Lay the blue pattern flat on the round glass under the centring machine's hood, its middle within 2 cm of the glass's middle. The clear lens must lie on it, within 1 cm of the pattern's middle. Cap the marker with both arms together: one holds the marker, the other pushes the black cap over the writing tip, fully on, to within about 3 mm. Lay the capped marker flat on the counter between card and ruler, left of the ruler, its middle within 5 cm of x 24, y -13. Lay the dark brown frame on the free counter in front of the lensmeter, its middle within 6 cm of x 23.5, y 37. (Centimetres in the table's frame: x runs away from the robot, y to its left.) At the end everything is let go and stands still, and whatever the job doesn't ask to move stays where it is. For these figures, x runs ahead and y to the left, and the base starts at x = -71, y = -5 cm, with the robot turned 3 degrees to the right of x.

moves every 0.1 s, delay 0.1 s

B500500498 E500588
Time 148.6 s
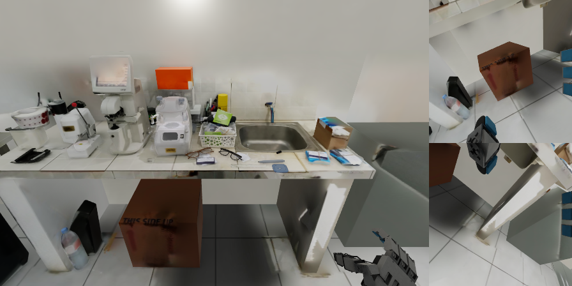C529 R620669358483571568402494482142e620639255 L392693333473540587596505528145e378644247 E500533

E500588
E500543
E500508
hold
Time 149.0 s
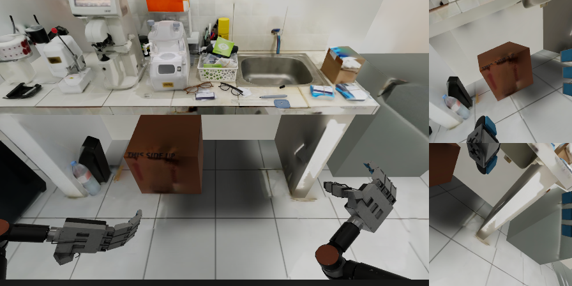C546 R618666356484571568402494482142e617636253 L390690333473540588596505527145e375641247 E500546

hold
L501500501e500500501
L504500504501502502500e500499503
L509500508503505504500e500499505
L513499512504508506500e501498508
L517498516506510508500e501497511
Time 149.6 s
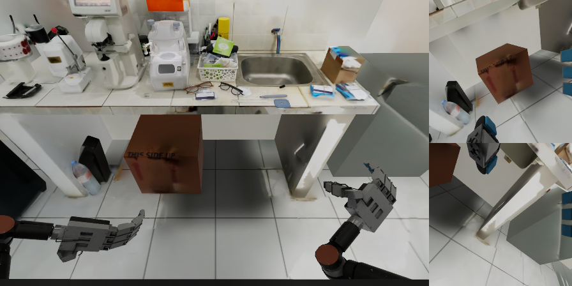C546 R618666356484571568402494482142e617636253 L393690336477535591597510521145e375641249 E500546

L521496520508512510500e501497512
L524495521509514512500e501496515
L527492524511517514500e501495517
L529490525513519516500e500494518
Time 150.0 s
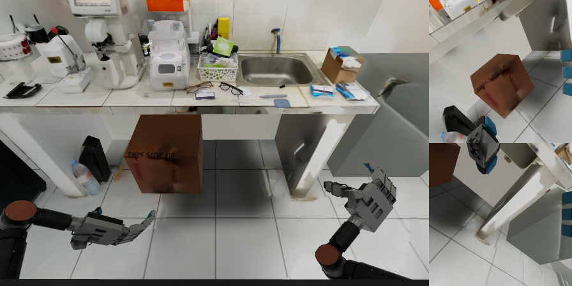C546 R618666356484571568402494482142e617636253 L404688345494519598597526501145e376639255 E500546

L530487527515520517500e500493519
L533483528517522519500e500492520
L534480527520524520500e499491521
L536477526521526521500e498489521
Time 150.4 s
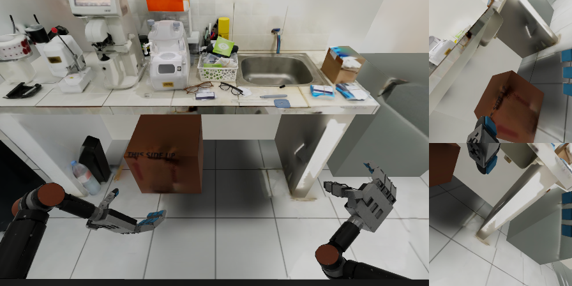C546 R618666356484571568402494482142e617636253 L420680358531491595578559480144e376635265 E500546

L537474524523527523500e497488523
L539469523525529524500e496487522
L540468519526530525500e496485523
L541467515528531526500e495484522
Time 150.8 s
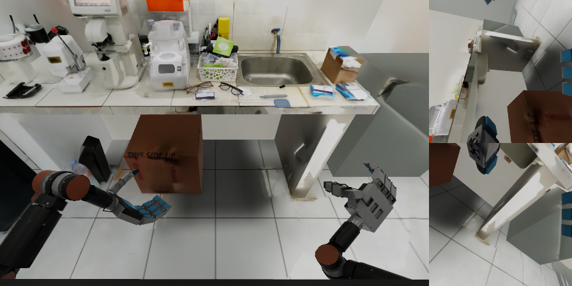C546 R618666356484571568402494482142e617636253 L437667367575479563539590483144e374629274 E500546

L541467509529532527500e494483522
L540467504529532528500e494482522
L538469499529532529500e493480521
L536472494529531529500e492479520
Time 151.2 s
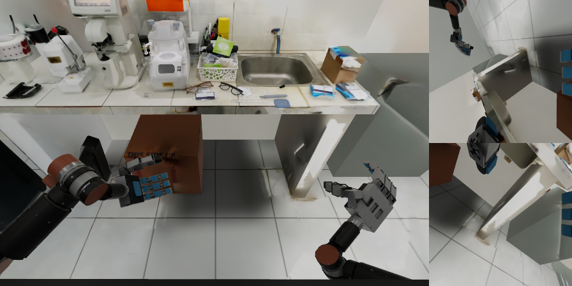C546 R618666356484571568402494482142e617636253 L452655368598497518500599514144e372622282 E500546

L533477489529531528500e491479519
L530481485529531529500e490478518
L524486483529529529500e491477518
L520490480528529529500e491476517
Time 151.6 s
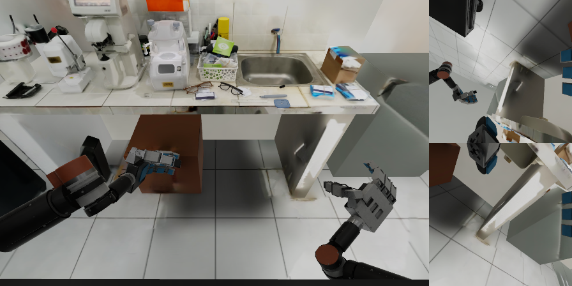C546 R618666356484571568402494482142e617636253 L465647362589542480478576561144e368612290 E500546

L515495479527527529500e491476515
L509498480526525527500e492477514
L505501480525524526500e491477512
L501503482523522524500e492478511
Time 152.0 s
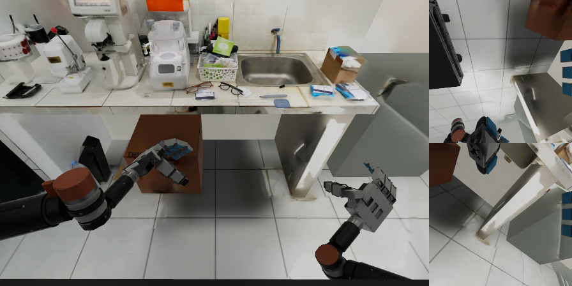C546 R618666356484571568402494482142e617636253 L470646353552583478485534593144e364602296 E500546

L498505483521520522500e492478510
L495506486519518520500e493480508
L493506487518517519500e493482507
L492506490515514516500e494484506
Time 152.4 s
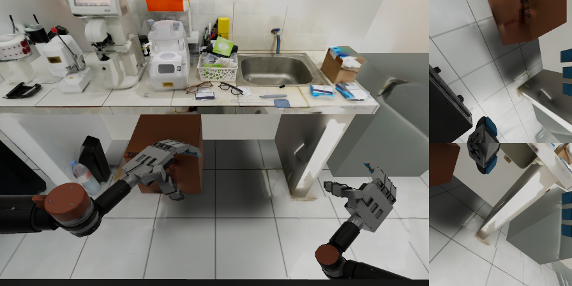C546 R618666356484571568402494482142e617636253 L468648346518598496508502600144e361594300 E500546

L492505492512511513500e496486505
L493504493510509510500e497489503
L495503496507507507500e498492502
L497502498504503504500e499496501
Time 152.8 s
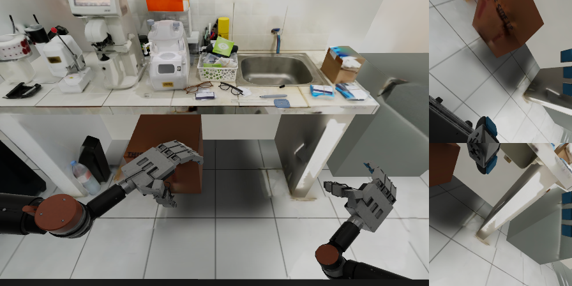C546 R618666356484571568402494482142e617636253 L465650343503599510523489597144e360589302 E500546

Le500499500
hold
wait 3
R499500502e501500501
R494499508499497501500e504499503
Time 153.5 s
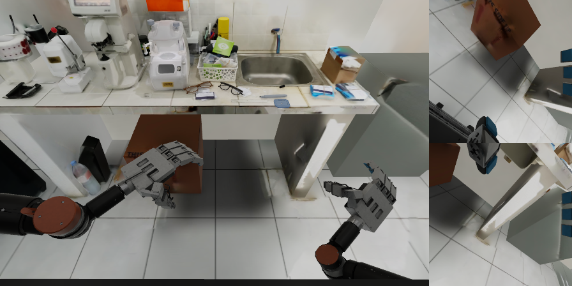C546 R618666356484571568402494483142e618635253 L465651343502599512523488597144e360589302 E500546

R488498515497493502500e508498504
R483496521496490502500e512496507
R477493525496487502500e514495510
R470490527495484502500e516493511
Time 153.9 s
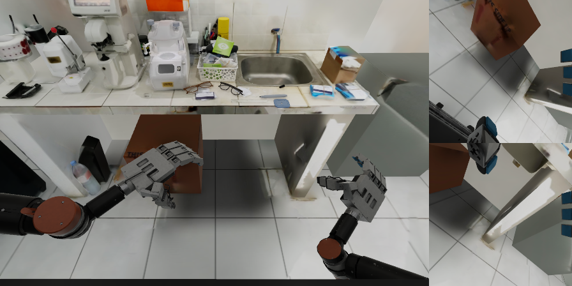C546 R610665365471575560406489468141e622634256 L465651343502599512523488597145e360589302 E500546

R463486526494481501500e518492512
R457482523494479499500e520490513
R454479517495477497500e521488514
R450476510496475496500e522487513
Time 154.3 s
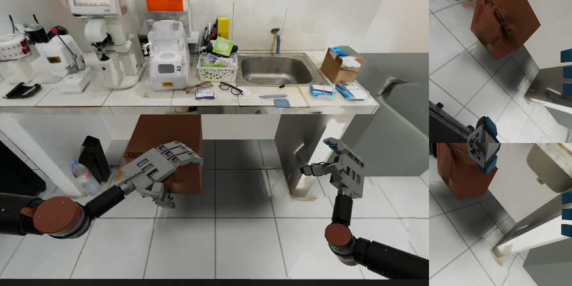C546 R591658375456580540421486440142e630630262 L464651343502599512523488597145e360589302 E500546

R448474502496473493500e522486513
R448473492497473491500e523485512
R452473484499474491500e522484511
R457475477500473489500e521483510
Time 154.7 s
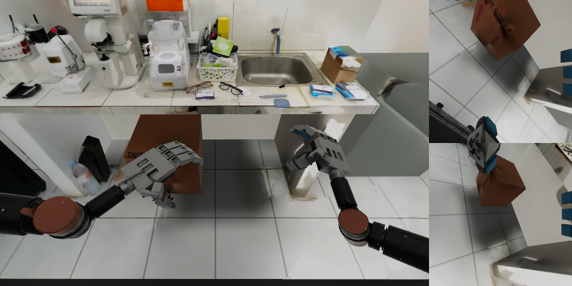C546 R567647372454588516451490414142e640623267 L464651343502599512523488597145e360589302 E500546

R462478470501474488500e521484508
R467481466502476488500e519484507
R474484465503478488500e516485506
R480487466503480489500e515487504
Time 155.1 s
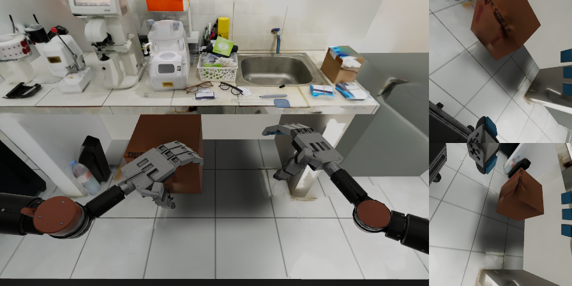C546 R552639357469595503486498401142e648617270 L465651343502599512523488597145e360589302 E500546

R485490469503483491500e512489503
R489492473503487493500e510491502
R494496480502491494500e507493501
R497498489501495497500e504496501
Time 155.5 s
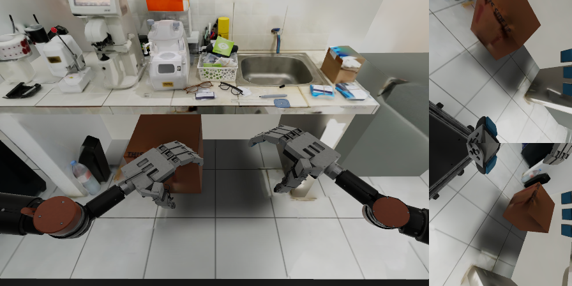C546 R546636345480598501507502400142e652613271 L465651343502599512523488597145e360589302 E500546

R499499497e501499500
hold
hold
hold
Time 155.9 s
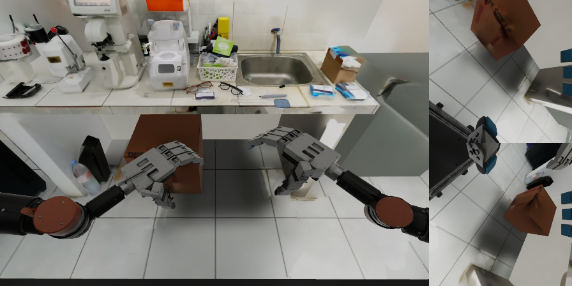C546 R546635344481598501509503400142e653611271 L465651343502599512523488597145e359587302 E500546

hold
R500486500500500500460 L500480500500500500460
R500471500500500500460 L500460500500500500460
R499467499500499500460 L500453502500500500460
R500468500500499500460 L500454501500500500460e489474501
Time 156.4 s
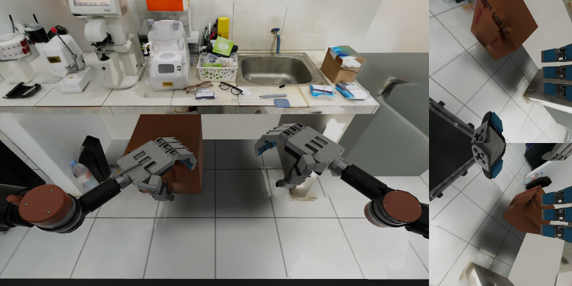C546 R546626344481598501509503400048e654607274 L464637343502599511523489597049e358579304 E500546

R500467500500500500478 L500453501501501500496e486482497
R500467500500500500471 L500453501500500499490
R500467500e499481501 L501454504499501499500
R500479500e495490492 L500471501500500499500
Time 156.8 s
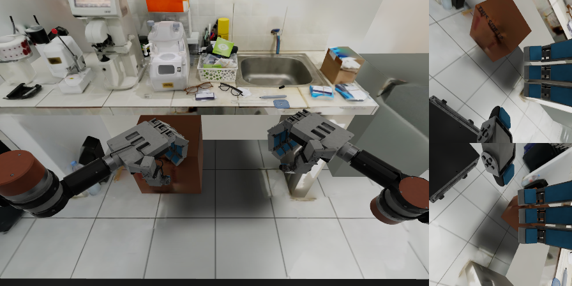C546 R547612344482598501510503401021e656598278 L465618341501599511524489596042e355568301 E500546

R498479499 L500472501500500499500
R500484500 L500479498501500501500
R500479500 L500472502500500499500
R500484500 L500478498500500500500
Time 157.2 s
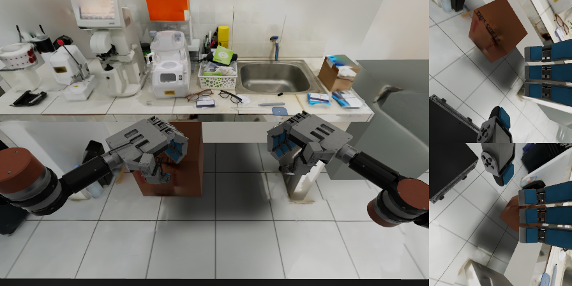C546 R548615346481598501510503401021e657602279 L467618343502599511524489596042e356568302 E500546

R500479500 L500471502500499500500
R500484500e496487492 L500478498500500501500
R500493500e496497492 L499491499
L500498498
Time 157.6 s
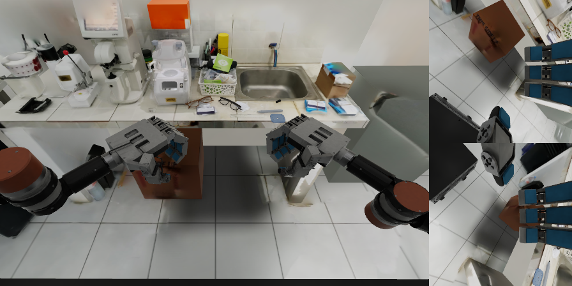C546 R549619345481598501510503400021e657606275 L467620343502599511523488597043e357570303 E500546

hold
hold
hold
R500485500
R500470500
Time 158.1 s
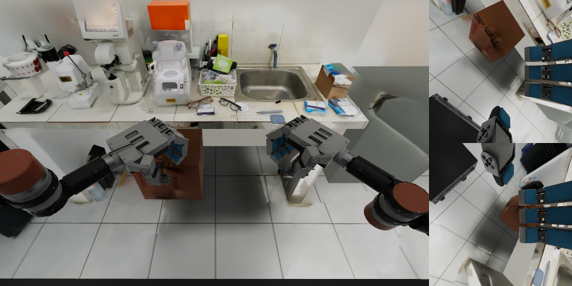C546 R549618345481598501509502400021e657606276 L467621343502599511524489597043e357570303 E500546

R500480500
R500495500
hold
hold
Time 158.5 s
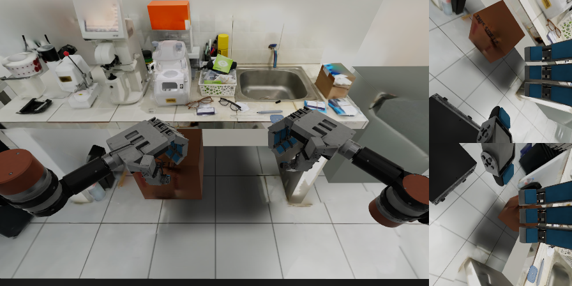C546 R549613345481598501510503400021e658601279 L467621343502599511523489597043e357570304 E500546

B505498499
B509496499
B514494498
B517492498
B518491498
B519490498
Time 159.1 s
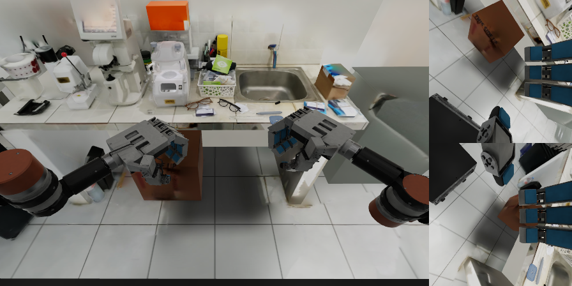C545 R548612346481598501509503400021e657601280 L467621344502599511524489596043e356570305 E500546

B519490498
B519490498
B519490498
B519490498
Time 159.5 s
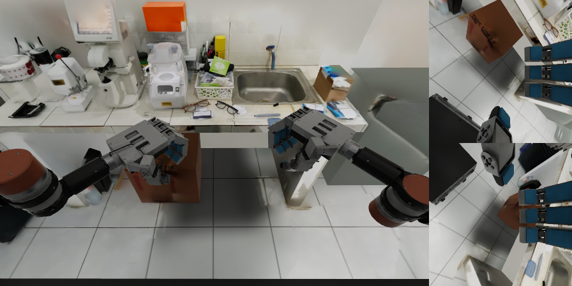C546 R546613348481598501510503401021e655602282 L465622346502599511523489597043e354570306 E500546

B519490497
B519491497
B519491498
B519491498
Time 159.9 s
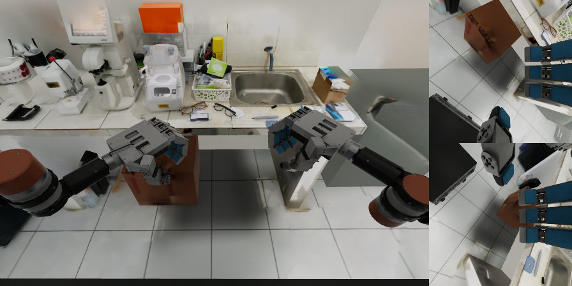C546 R550614346481598501510503401021e659603281 L468623344502599511523489597043e358572304 E500546

B519490498
B519490498
B519490498
B519490497
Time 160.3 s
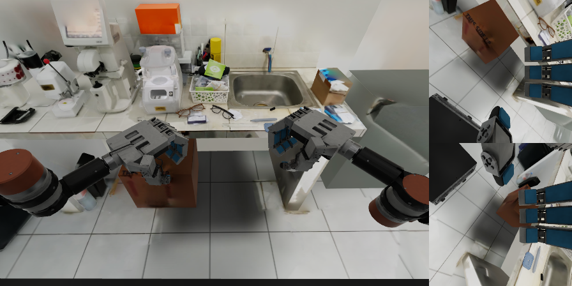C544 R548610348481598500512503401022e658599284 L466619344502599511521489597043e357567302 E500546

B519490497
B519490498
B519490498
B519491498
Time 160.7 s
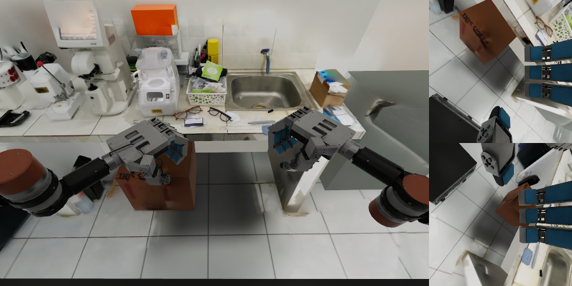C545 R549612349481598501511503401022e658601285 L467621346502599511522489597043e357570305 E500546

B519491498
B518491497
B518490498
B519490498
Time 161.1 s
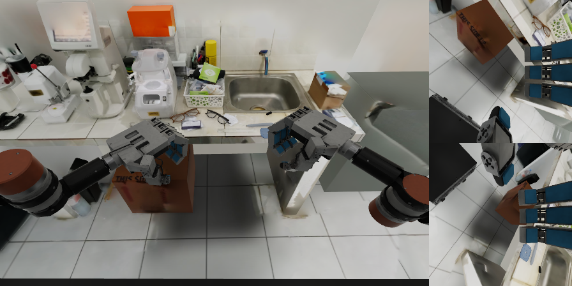C545 R551613349481598501510503401022e661602284 L470622346502599511523489597043e360570306 E500546

B519490497
B519490498
B519490498
B519490498
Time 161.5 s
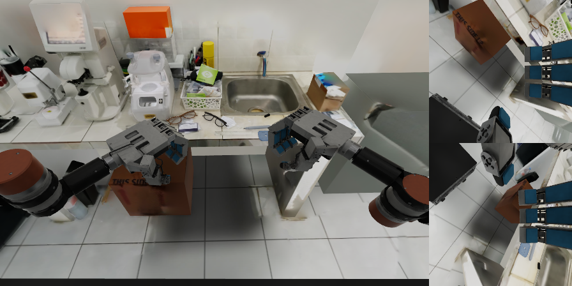C546 R548614346481598501510503401022e658602281 L467622344502599511523489597043e357571303 E500546

B519491497
B519491497
B519491497
B519490498
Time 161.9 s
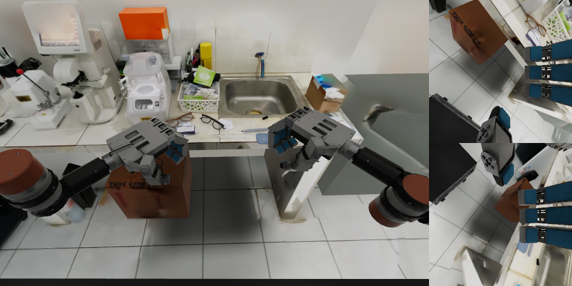C546 R546614349481598501510503401022e655602283 L465622347502599511523489597043e355571306 E500546

B519490498
B519490498
B519490498
B519490498
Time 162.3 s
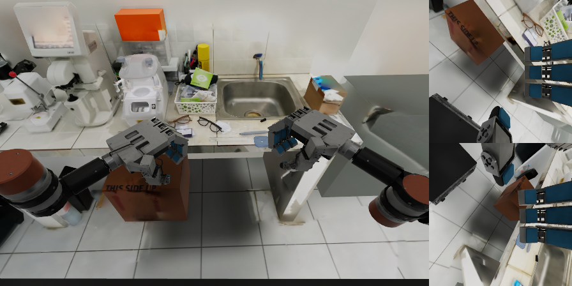C545 R550613345481598501510503401022e659602280 L468622343502599511523489597043e358570302 E500546

B519490498
B519490498
B519491498
B519491497
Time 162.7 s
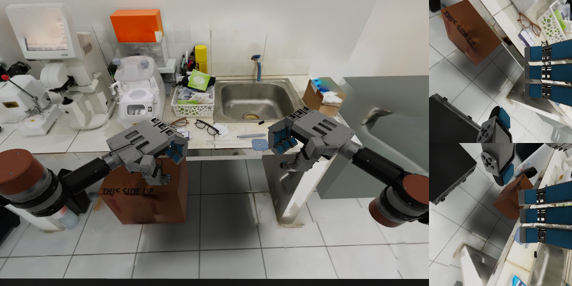C546 R551618347481598501510503401022e660607281 L470627345502599511523489597043e360576305 E500546

B519491497
B519490497
B519490498
B519490498
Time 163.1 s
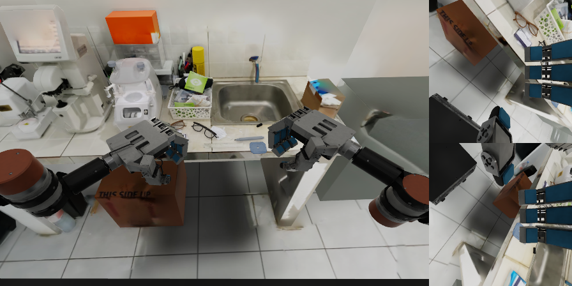C546 R545612345481598500512503401022e655601281 L463621341502599511522489597043e354569299 E500546

B519490498
B519490498
B519490498
B519491498
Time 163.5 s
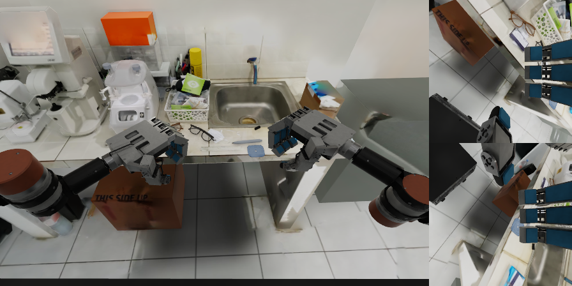C546 R549613346481598501510503401022e658601281 L467621344502599511523489597043e357570303 E500546

B519491497
B519491498
B519490498
B519490498
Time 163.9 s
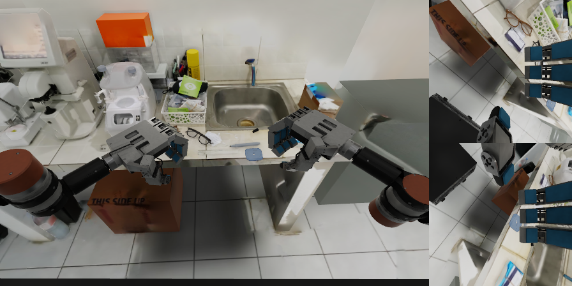C545 R545611346481598501509503400022e654599279 L464619345502599511524489596043e353568306 E500546

B519490497
B519490497
B519490498
B519491498
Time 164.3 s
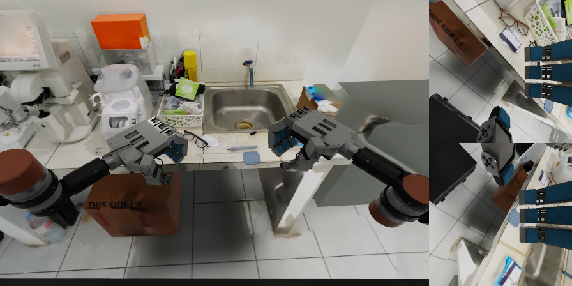C545 R549618350481598501510503401022e658607284 L467627348502599511523489597043e357575307 E500546

B519491498
B519491498
B519490498
B519490498
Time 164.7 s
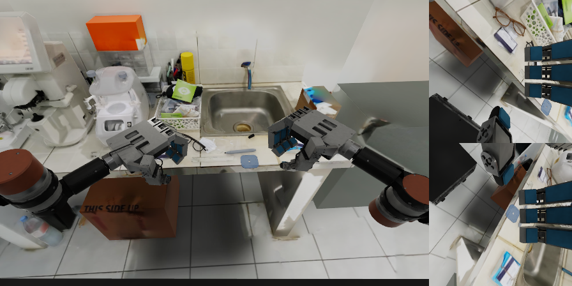C546 R549615346481598501511503401022e659603281 L468623343502599511522489597043e358572301 E500546

B519490497
B519490497
B519490497
B519490498
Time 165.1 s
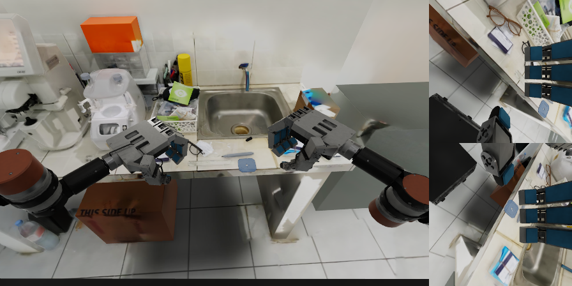C545 R545613346481598501510503401022e654602281 L464622344502599511523489597043e353570303 E500546

B519491498
B519491498
B519491498
B519490498
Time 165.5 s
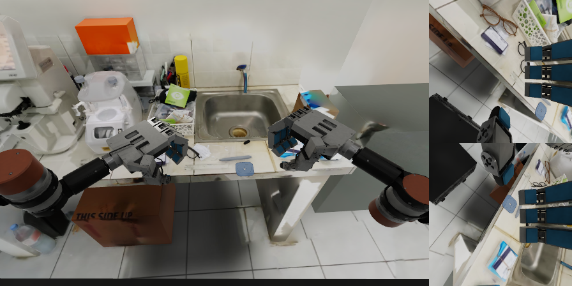C546 R549615344481598500511503401022e659603280 L468623341502599511522489597043e358572299 E500546

B519490498
B519490497
B519490498
B519491498
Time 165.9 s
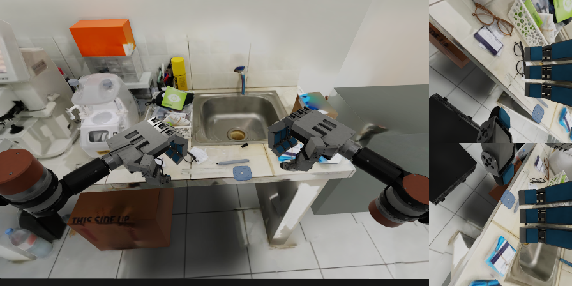C545 R549612348481598501511503401022e658601283 L467621346502599511523489597043e357569305 E500546

B518491498
B518491498
B518490497
B519490497
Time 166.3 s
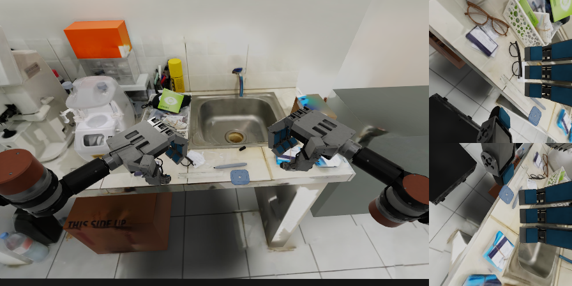C546 R546614346481598501510503401022e656602281 L465622344502599511523489597043e355571304 E500546

B519490498
B519490498
B519490498
B519491497
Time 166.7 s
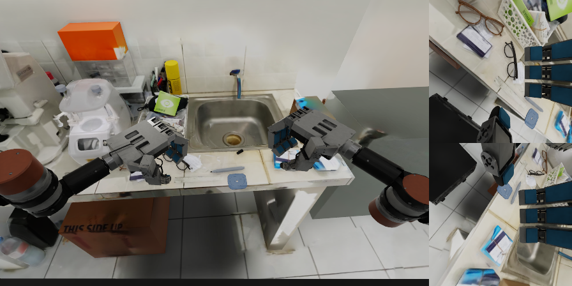C545 R549613348481598501509503400022e658602281 L468622347502599511524489596043e357570308 E500546

B519491497
B519491497
B519490498
B519490498
